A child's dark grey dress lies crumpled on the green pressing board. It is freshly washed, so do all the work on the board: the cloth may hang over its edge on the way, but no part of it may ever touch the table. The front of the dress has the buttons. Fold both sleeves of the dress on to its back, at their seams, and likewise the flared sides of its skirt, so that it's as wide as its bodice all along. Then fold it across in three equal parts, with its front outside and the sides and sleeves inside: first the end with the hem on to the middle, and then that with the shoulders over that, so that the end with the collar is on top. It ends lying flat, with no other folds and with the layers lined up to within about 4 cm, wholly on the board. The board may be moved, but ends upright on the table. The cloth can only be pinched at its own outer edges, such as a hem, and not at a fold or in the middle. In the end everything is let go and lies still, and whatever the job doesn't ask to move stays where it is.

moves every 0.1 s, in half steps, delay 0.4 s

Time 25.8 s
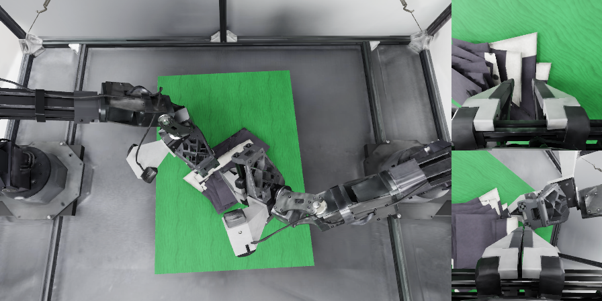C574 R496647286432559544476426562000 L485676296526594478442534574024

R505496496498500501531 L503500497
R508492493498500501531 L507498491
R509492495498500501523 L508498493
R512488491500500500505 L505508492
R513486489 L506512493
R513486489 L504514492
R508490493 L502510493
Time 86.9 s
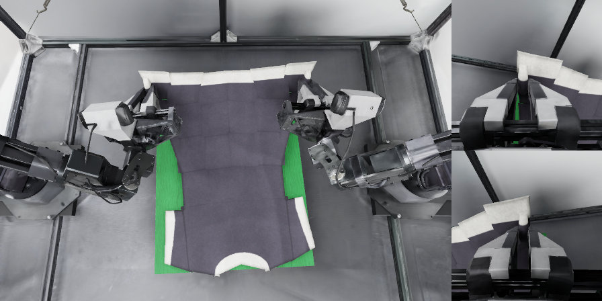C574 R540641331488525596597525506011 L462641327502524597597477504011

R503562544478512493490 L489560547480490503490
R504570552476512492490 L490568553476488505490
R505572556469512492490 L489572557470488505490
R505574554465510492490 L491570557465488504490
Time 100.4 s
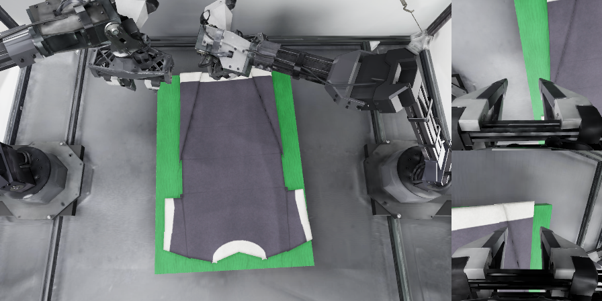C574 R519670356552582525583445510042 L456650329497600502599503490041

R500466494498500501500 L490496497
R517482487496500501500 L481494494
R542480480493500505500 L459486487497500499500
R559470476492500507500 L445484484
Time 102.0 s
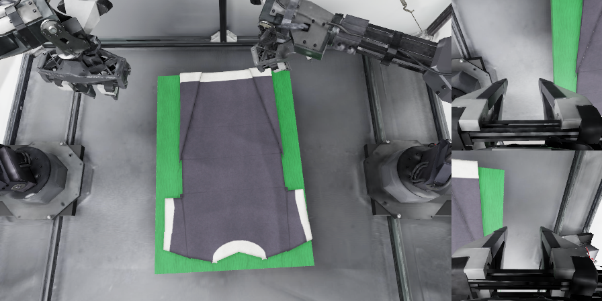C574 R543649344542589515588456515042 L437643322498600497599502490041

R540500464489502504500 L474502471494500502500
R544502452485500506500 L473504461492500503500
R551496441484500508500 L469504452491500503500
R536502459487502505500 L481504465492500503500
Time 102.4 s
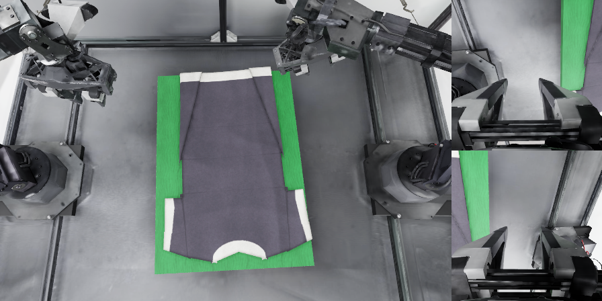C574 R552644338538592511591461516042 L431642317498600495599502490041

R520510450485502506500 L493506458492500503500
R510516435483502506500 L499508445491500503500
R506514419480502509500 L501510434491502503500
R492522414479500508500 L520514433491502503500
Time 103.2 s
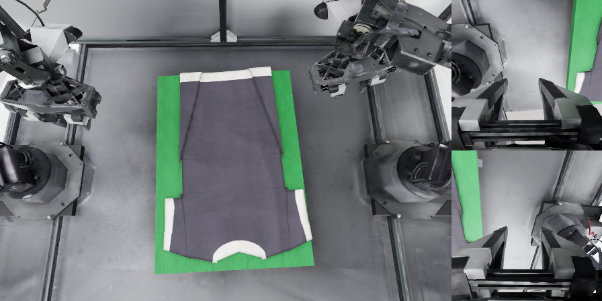C574 R563641320525597498595476519042 L427641303498599488600501491041

R464538426484500504500 L571526448492502503500
R477532449489500500500 L549516465
R476534451489500500500 L549516465
R474538446487500500500 L556520462496498500500
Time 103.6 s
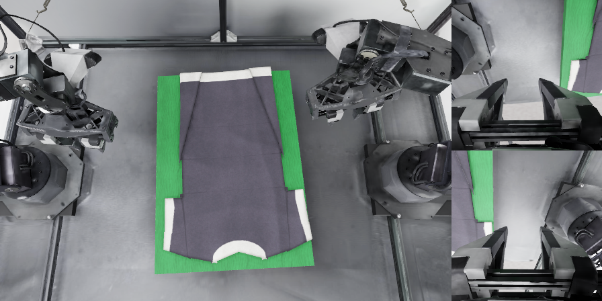C574 R558644306518598490597484520042 L435645293496599484600502491041

R469544433486500503500 L567528452
R478538451491500499500 L546518464
R478542451490500497500 L546520464496500500500
R476548445490500497500 L553526459
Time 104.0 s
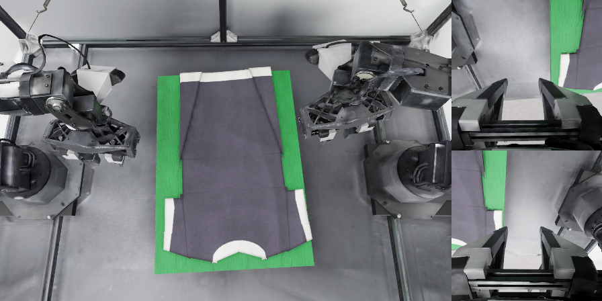C574 R554646297513598485597490521042 L444648286495598481600503491041

R471554434489500498500 L565532451494500500500
R479544450490500497500 L544522463
R484550451492500495500 L539528462
R484560446493500494500 L541536455
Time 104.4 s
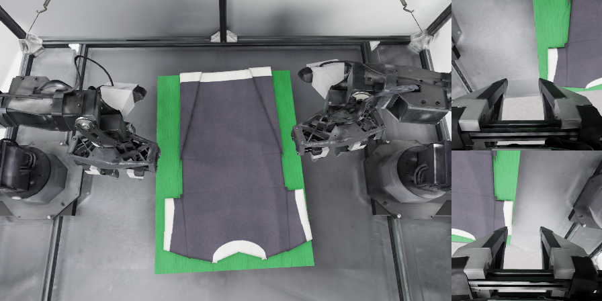C574 R550650289508598482598496521042 L453652280495598479600503491041

R484570433493500494500 L547546442
R492556450493498494500 L532530459
R503564461495500493500 L519538465
R507574466497502492500 L510548471
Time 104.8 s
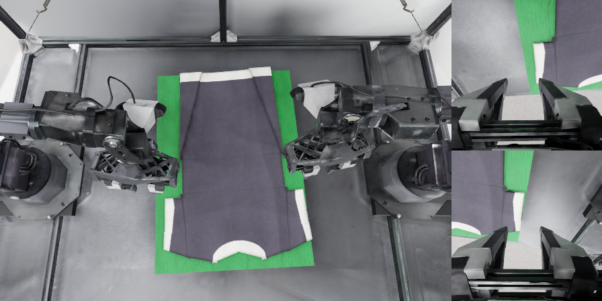C574 R546655281505597478598499521042 L461657274495597478600503491041

R508578465499502492500 L505556466
R512570468498500490500 L499554468
R509554478497500491500 L496538478
R508550486497500492500 L495534487
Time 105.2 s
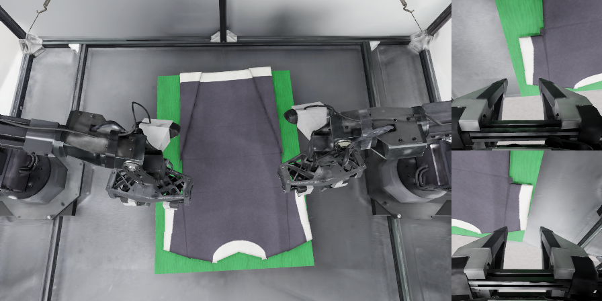C574 R544662274504597476598501521042 L466664267496597477600502491041

R507550491499500492500 L493530494
R506548493499500492500 L492530496
R508538493498500490500 L492522495
R508538493498500490500 L492520495
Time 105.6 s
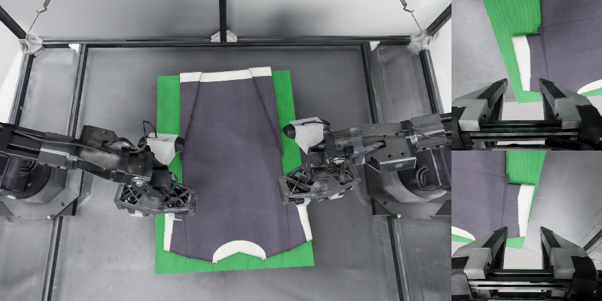C574 R545670270504597476598501521042 L467671264496597477600502490041

R508538493499498492500 L492520496
R508540493497498492500 L492524496
R510540492497498492500 L492522496
R508538493499500492500 L492522496
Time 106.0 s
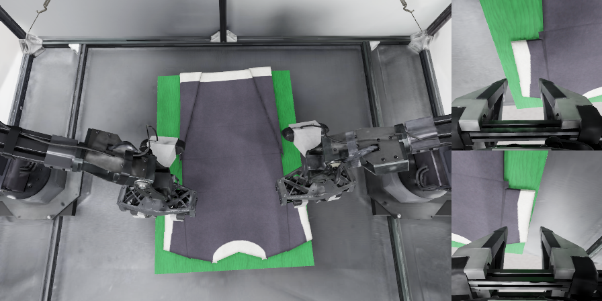C574 R545673270504597476598501520042 L467675263496597477600502492041

R509532495499500492500 L494516496
R511528494498500490500 L492510496
R511526494498500490500 L492508495
R509524495498500490500 L492506495
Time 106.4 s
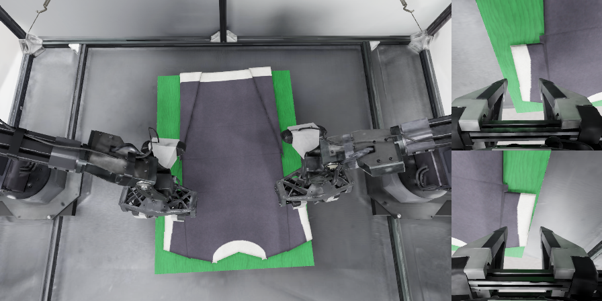C574 R545676270504597476598501521042 L467677263496597477600502492041

R511524494498500490500 L492506495
R509522495499500492500 L492506496
R507516495 L495504498
R505510496 L495504498
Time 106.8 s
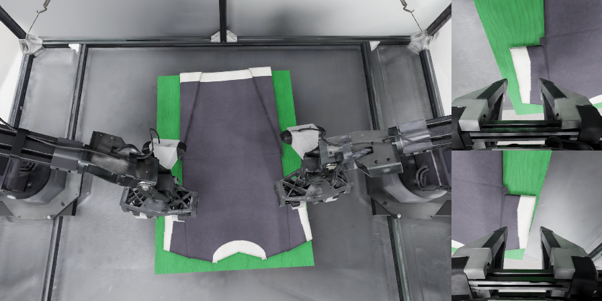C574 R545677270504597476598501521042 L467678263496597477600502492041

R504506499 L497502497
hold
hold
hold
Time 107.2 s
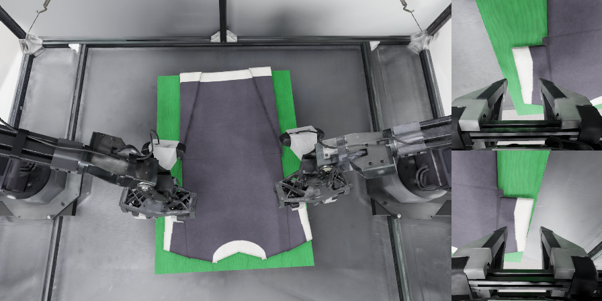C574 R546679269507597476598498521042 L467679263495597477600503491041

hold
R500500500500500500460 L501500502498500501460
R502502499500500500460 L500502504498500501460
R502502499500500500472 L502500506500500500472
R502502499500500500490 L502502506500500500489
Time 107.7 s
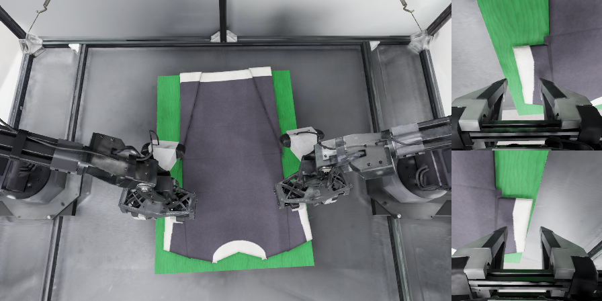C574 R546680269508597476598497521042 L466679263495597477600503491041

R500500500498500501490 L502502506500498500489
R500500500498500501490 L502500506500498500489
L500500506
L500500506
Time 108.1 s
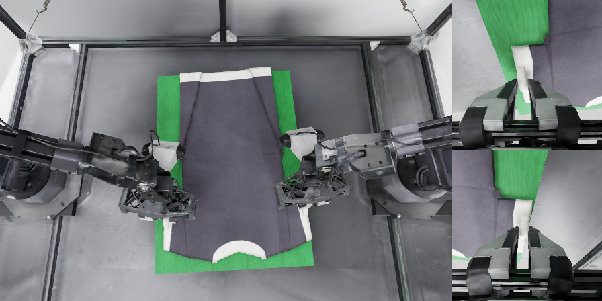C574 R546680269508597476598497521012 L466679262495597476599503490012

L500500504
hold
hold
hold
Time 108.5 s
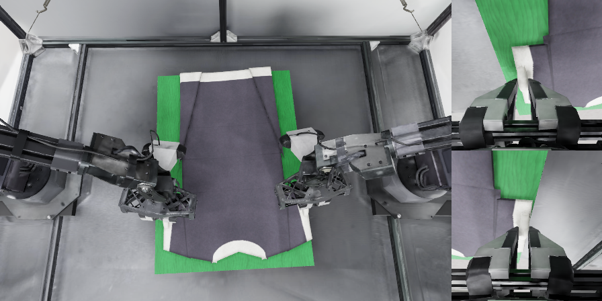C574 R546680269508597475598497521012 L466679263495597476599503490012

L503488501496500501490
L503476501492500503490
L511460502489498510490
L523444500486496514490
L532446501485494523490
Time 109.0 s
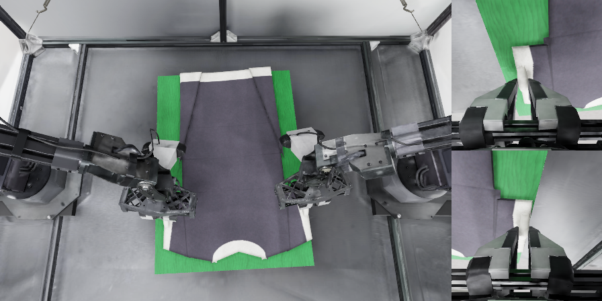C574 R546680269508597475598498521011 L466679263495597476600503491012

L537450501488494530490
L543460501489492534490
L543468501492492535490
L546476502494490536490
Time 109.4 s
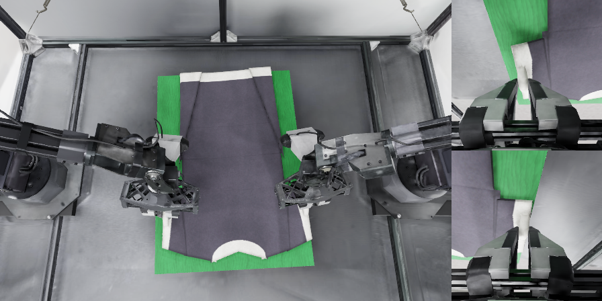C574 R546680269508597475598497521011 L467673264488595470599511492012

L548480504496490536490
L548490502497490533490
L543496501497490527490
L539498501499492520490
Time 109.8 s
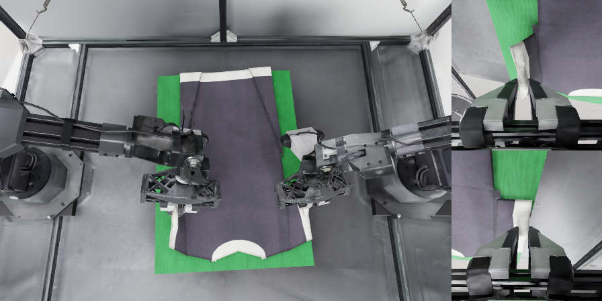C574 R546680269508597475598497521011 L474668264469588464595531496012

L532500501500494513490
L523500500503494508490
L519500499503494503490
L518498498503496503490
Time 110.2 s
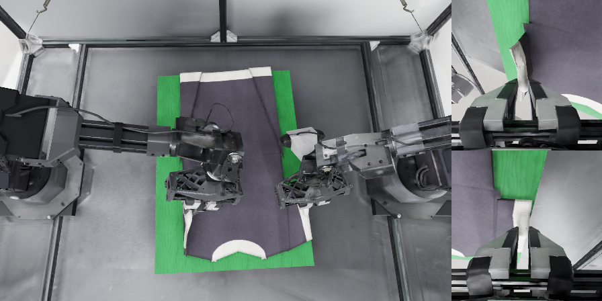C574 R546680269508597475598498521011 L481669265455580460587550501012

L519498499501496504490
L517498500501496504490
L515498499
L510492498
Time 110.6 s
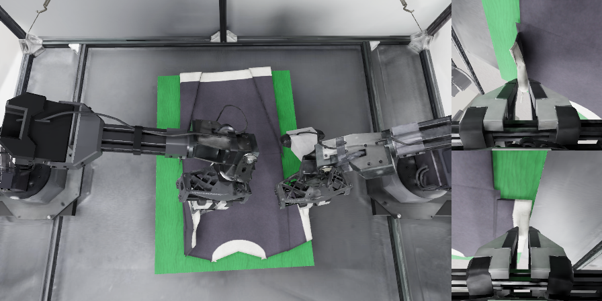C574 R546680269508597475598498521011 L484671265451577460583555505012

L506490498
L506488498
L506488498
L506486498
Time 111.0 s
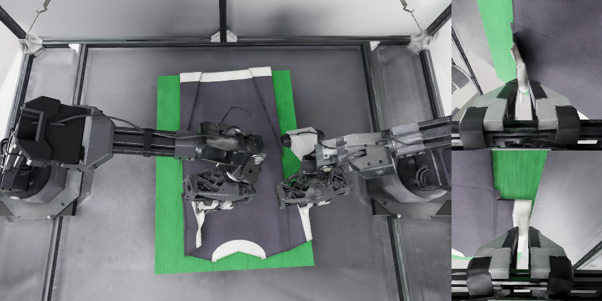C574 R546680269508597475598498521011 L486673266449576460581558506012

L504490499
L502492499
L502494499
L502496499
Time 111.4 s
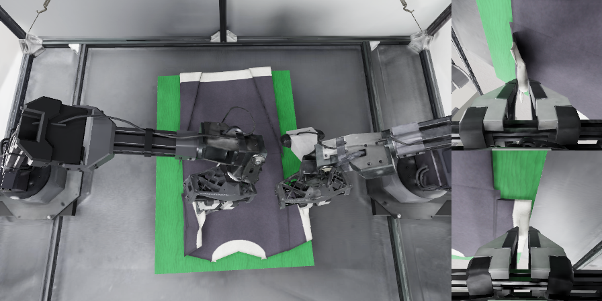C574 R546680269508597475598498521011 L487673266449576459581558507012

L500496500
hold
hold
L500496500502498499531
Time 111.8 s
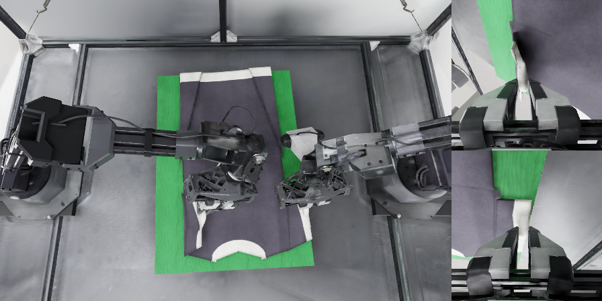C574 R546680269508597475598498521011 L487672265450576459582557507012

L500498500502498499531
L500496500499500498524
L500496500499500498506
hold
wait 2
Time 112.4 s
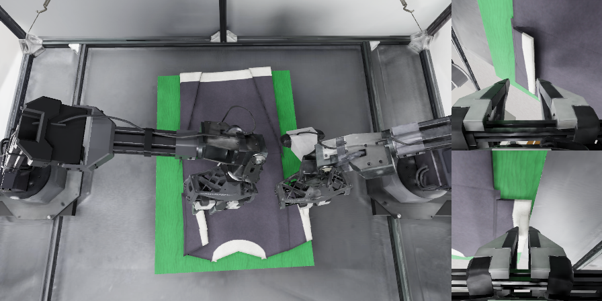C574 R546680269508597475598498521011 L487672265450577459582557508041

L502498499
L504490500
L509468501
L515450501
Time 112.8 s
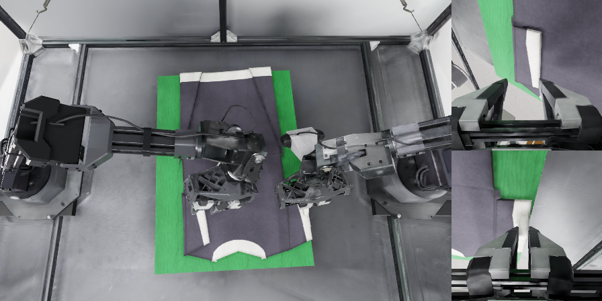C574 R546680269508597475598498521011 L488671265451577459582557508041

R497488499497500497490 L503458501505500496500
R496476500494500496490 L488476502508500493500
R483456500491504486490 L466480500514500486500
R475442501489506481490 L451480499519500482500
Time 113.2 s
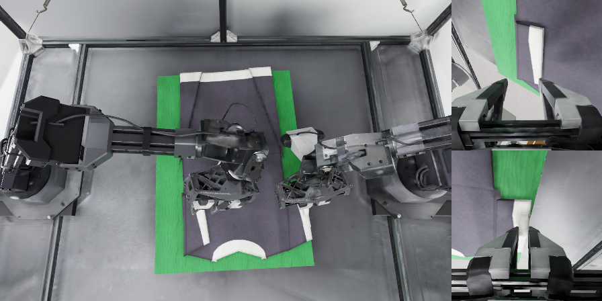C574 R546680269508597475598498521011 L488668265451577459582557507041

R467446502491508469490 L438476495521502477500
R460454500493510462490 L431478493525502476500
R454466498496510459490 L428478496526502473500
R452474496496510461490 L427478499526502473500
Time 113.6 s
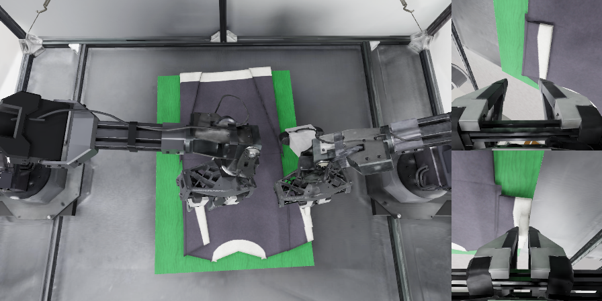C574 R546675269513595472598493521011 L485662267456582463585551511041

R450484497498510460490 L425478500526502473500
R450490497501510461490 L429482498527502475500
R463494499501508474490 L452494498520500484500
R470498498503506480490 L461498499517502487500
